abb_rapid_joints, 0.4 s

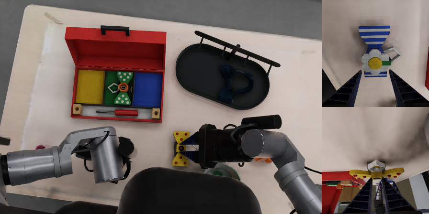R joints -20 -33 42 -77 -81 52 3, 241 -42 44, -5 62 -78, -100 -9 0, 22. L joints -25 40 -67 -107 31 73 -63, 179 130 31, 0 0 -100, 99 -14 0, 62. Camera 137 10 1222, 18 2 -98, 14 -99 0
T_ROB_R: MoveAbsJ [-20.1,-32.7,42.4,-77.4,-80.8,51.6,3.3], vmax, fine, tool0;
T_ROB_R: g_MoveTo 22.0;
T_ROB_L: MoveAbsJ [-25.4,40.2,-66.9,-106.8,30.6,73.3,-62.6], vmax, fine, tool0;
T_ROB_L: g_MoveTo 62.0;

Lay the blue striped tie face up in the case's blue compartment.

T_ROB_R: g_MoveTo 0.0;
T_ROB_L: MoveAbsJ [-25.5,39.7,-67.0,-106.3,30.5,73.3,-62.6], vmax, fine, tool0;
T_ROB_L: g_MoveTo 21.9;
